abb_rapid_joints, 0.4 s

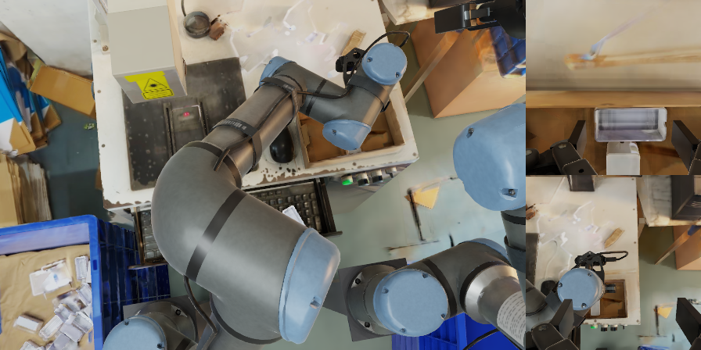R joints -79 -59 -98 -85 84 8, 382 -336 502, 47 -1 -88, 1 -100 2, 87. L joints -130 -124 -93 -50 93 -42, 438 -269 39, 8 0 -100, 3 -100 1, 75. Camera 78 8 1013, 25 -4 -97, -17 -99 0
T_ROB_R: MoveAbsJ [-78.6,-59.5,-98.3,-84.6,84.5,8.2], vmax, fine, tool0;
T_ROB_R: g_MoveTo 87.5;
T_ROB_L: MoveAbsJ [-129.6,-123.8,-92.9,-49.8,93.1,-41.9], vmax, fine, tool0;
T_ROB_L: g_MoveTo 74.9;

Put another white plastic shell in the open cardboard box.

T_ROB_L: MoveAbsJ [-126.2,-110.7,-103.8,-50.6,92.8,-27.8], vmax, fine, tool0;
T_ROB_L: g_MoveTo 74.4;
